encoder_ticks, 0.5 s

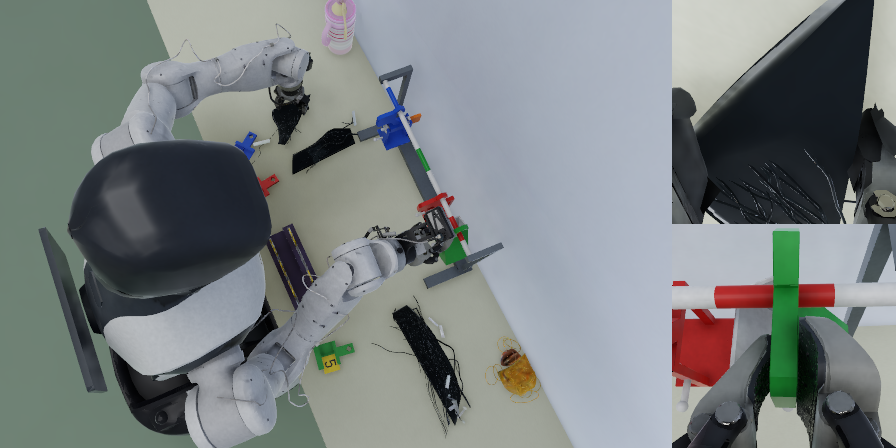R joints -71 -96 66 -118 -107 20 68, 519 -102 308, 91 0 -42, -2 -100 -4, 11. L joints 63 -41 -65 -68 20 39 -70, 371 490 11, 0 0 -100, 70 -71 0, 65. Camera 193 -221 1330, 11 23 -97, 92 -40 1
1244,961,2795,707,831,2278,2817,11,2769,1586,1312,1280,2272,2495,1247,65

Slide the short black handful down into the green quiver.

1244,961,2795,706,831,2278,2817,0,2774,1587,1309,1275,2270,2497,1254,52
